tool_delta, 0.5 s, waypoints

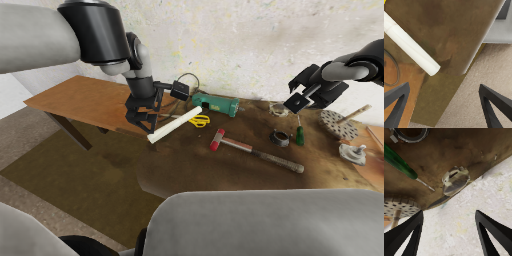R 351 256 375, 19 86 48, -60 -29 75, 67. L -121 258 292, 0 100 3, 0 3 -100, 89. Base. Camera 411, -2 72 70, 100 3 0

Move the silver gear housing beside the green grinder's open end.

R471511572527517551501 L500500500 B500500500
